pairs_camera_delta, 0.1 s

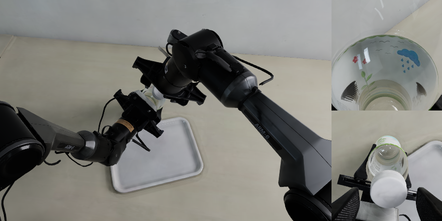R -9 -49 592, -26 18 95, 86 48 15, 63. L -41 -30 726, 44 -55 71, 71 70 10, 60. Camera 702, 0 -55 -83

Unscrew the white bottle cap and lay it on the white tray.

R: position x=-1 y=+0 z=+7 rotation rx=+0.3 ry=+0.6 rz=+0.0 grip=-1 | L: position x=+0 y=+0 z=+0 rotation rx=-0.1 ry=+0.0 rz=+0.0 grip=-40
